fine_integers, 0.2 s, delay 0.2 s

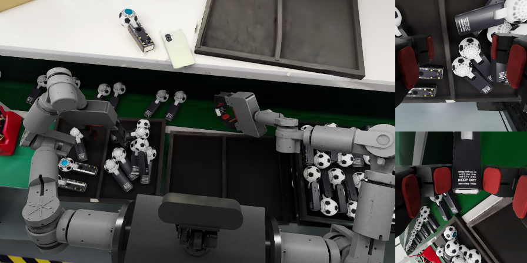R 597 -49 136, 47 46 -75, -60 -46 -65, 18. L 383 430 163, 1 -1 -100, 0 -100 1, 106. Camera -15 10 1226, 41 3 -91, 11 -99 2
59750,-4931,13633,-22128,10550,-3163,1801,38336,43029,16320,31296,76,97,10600

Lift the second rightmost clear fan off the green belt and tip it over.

58431,-3131,19746,-19657,12008,-920,875,38325,43022,16335,31285,81,95,10600
